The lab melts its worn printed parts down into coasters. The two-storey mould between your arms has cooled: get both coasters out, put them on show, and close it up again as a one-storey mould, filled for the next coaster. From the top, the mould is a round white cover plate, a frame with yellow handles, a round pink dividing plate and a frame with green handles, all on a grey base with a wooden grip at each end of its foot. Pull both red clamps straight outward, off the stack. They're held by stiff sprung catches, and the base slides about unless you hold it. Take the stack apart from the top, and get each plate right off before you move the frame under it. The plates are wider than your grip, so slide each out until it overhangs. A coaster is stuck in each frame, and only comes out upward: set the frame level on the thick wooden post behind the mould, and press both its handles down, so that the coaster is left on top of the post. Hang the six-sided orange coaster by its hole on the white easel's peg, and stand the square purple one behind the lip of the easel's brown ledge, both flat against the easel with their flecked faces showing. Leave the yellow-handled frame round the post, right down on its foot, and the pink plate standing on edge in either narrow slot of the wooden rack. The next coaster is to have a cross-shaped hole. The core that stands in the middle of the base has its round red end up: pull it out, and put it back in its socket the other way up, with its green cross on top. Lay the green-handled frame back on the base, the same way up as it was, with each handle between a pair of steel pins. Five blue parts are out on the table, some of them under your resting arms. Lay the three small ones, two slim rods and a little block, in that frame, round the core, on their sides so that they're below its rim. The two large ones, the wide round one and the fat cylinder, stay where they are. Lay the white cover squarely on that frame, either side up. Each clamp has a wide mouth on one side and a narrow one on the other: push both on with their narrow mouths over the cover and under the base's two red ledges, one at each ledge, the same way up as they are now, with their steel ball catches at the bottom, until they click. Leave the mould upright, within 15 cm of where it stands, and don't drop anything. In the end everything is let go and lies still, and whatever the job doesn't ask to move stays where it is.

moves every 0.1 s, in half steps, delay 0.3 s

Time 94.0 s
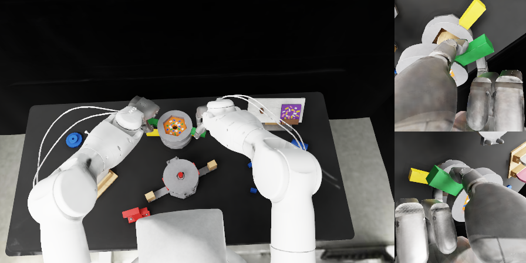C566 R498777381480593470479466408021e546682312 L456778391497600509509491599020e424688302

R501518516500490500490e505540507 L498516504500492500490
R501524512499492502490 L498522504500494500490e497524501
R500522509 L498522504500494500490
R498522504 L497520501
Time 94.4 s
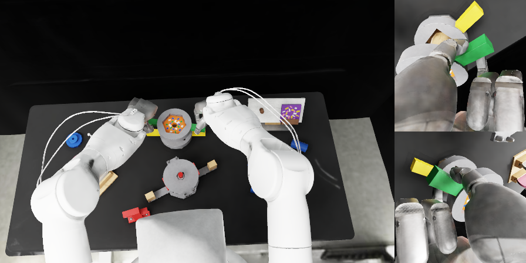C566 R498779386484594469487467407021e544689314 L455781392496600509500491600020e424690302

R500522500 L500520500
R500522500 L499522502
R498524499 L500522500
R499526497 L500524500
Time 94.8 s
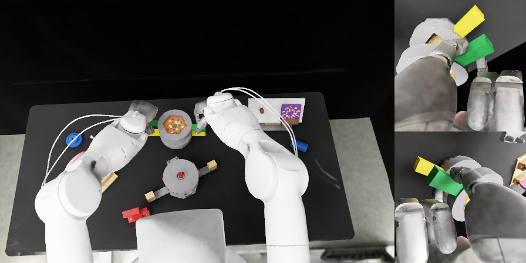C566 R498784387484594468490467406021e543695315 L455785392496600509497491600020e425694302

R501526498e508528502 L500526500
R501526498e508530502 L500526500
R501528498 L500524500
R498516499498498499520 L500514500500500500522
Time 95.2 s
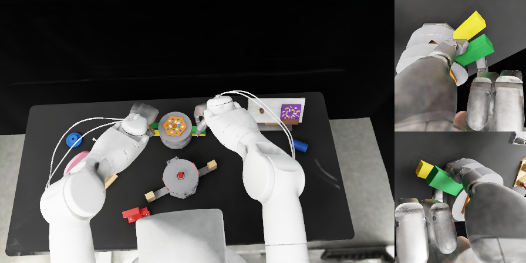C566 R498789387484594469490467406021e543699315 L455790392496600509497491600020e426698303

R498504499498498499520 L500504500500500500522
R501502498500500500515 L500500500500500500516
hold
hold
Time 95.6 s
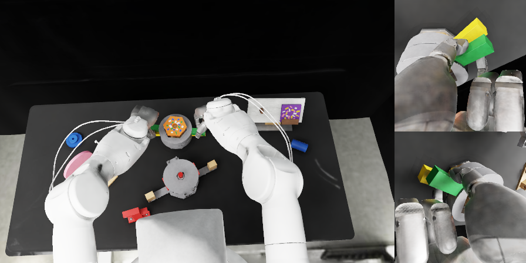C566 R498793387485593468490466406027e543703315 L455794392496600509497491600027e427701303

hold
hold
R500474500 L500454500
R500448500 L502406501
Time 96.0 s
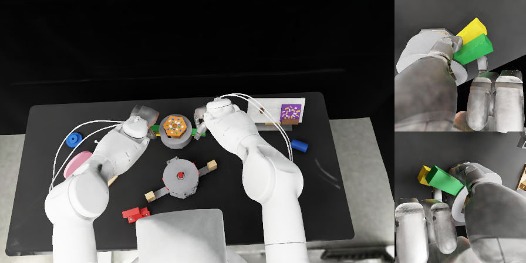C566 R498793387484593468490466406035e543702315 L455794392496600509497491600036e426700303

R501436503 L515400476498504486500
R501438503 L535428437494512472500
R499438502500500500540 L537434427492514467500e428448465
R500438500500500500540 L539432428492514467500e431458463
R500464500500500500532e517482497 L517460462496508482500
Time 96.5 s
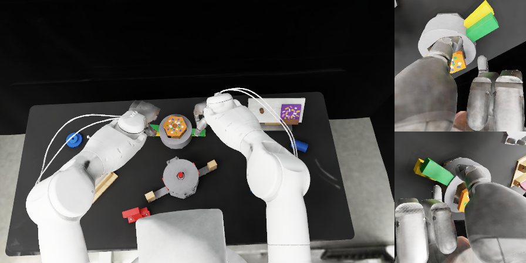C566 R498783387485593468490466406035e545695315 L458779387504600507500493600036e420688300

R500490500500500500518e512500499 L501486494
R503502499500500500509 L500500500
hold
hold
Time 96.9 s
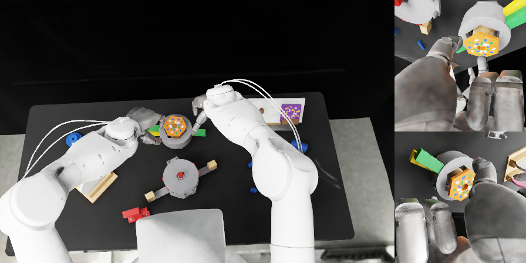C566 R498773387485594468490466406086e548689314 L464769376521598501507497600036e410681295

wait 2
L515504488e506494501
L550512458e519484503
L580522422500496500500e531472505
L583530390497492501500e542462506
